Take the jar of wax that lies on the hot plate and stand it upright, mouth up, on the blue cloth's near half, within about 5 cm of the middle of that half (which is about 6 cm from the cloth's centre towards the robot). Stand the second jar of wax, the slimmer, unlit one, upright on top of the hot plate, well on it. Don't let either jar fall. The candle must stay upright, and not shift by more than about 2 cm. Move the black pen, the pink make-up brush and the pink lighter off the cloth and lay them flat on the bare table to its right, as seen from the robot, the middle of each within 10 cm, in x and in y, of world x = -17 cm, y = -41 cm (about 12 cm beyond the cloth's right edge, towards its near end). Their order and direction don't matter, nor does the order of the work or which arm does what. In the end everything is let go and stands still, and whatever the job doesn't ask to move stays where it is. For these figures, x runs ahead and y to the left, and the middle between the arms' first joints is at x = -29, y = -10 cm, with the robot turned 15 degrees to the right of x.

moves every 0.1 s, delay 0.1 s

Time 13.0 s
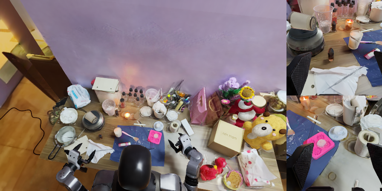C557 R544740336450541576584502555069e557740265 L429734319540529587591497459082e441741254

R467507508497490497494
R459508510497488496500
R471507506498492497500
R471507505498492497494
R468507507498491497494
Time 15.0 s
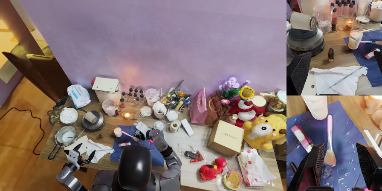C557 R490755347434567535549503587040e542737300 L429734319540529587591497459082e441741254

R481508504499498494500
R480506504499498494500
R484505504499498495500
R486504504500499496500
R488501504501499497500
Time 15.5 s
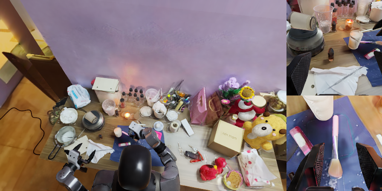C557 R483761348439574530547503588040e536735304 L429734319540529587591497459082e441741254

R491498504
R492497504502499499500
R490497504502498499500
R489497504501498498500
R489498504
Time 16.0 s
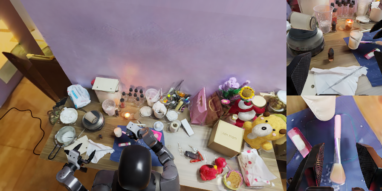C557 R481763348442576528547504588040e533735305 L429734319540529587591497459082e441741254

R491497503
R494495503
R495493503503499500500
R495492503503499500500
R495492503503499500500
R495492503
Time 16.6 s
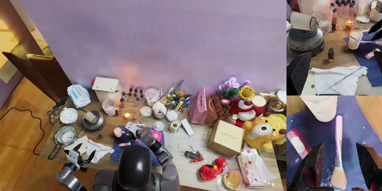C557 R480765348443578527547504588040e531734305 L429734319540529587591497459082e441741254

R495492503503499500500
R495492503503499500500
R495492503503499501500
R494492503503498501500
R494492503503498501500
